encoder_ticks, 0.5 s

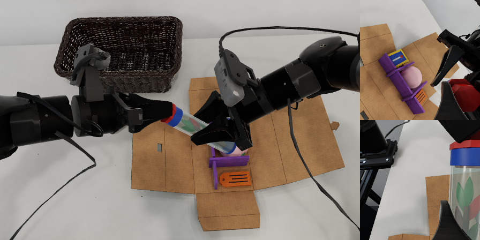R joints 22 106 -58 71 65 -111, 252 -1 170, -18 84 -51, 97 7 -23, 32. L joints -15 77 -35 -90 44 72, 262 60 226, 33 -84 -43, -52 -54 66, 26. Camera 6 11 625, 50 4 -86, -1 -100 -5
2303,3251,1390,2861,2783,790,32,1875,2919,1646,1026,2549,2865,26

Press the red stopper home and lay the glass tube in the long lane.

2305,3250,1389,2864,2781,794,21,1909,2907,1632,1073,2583,2828,46
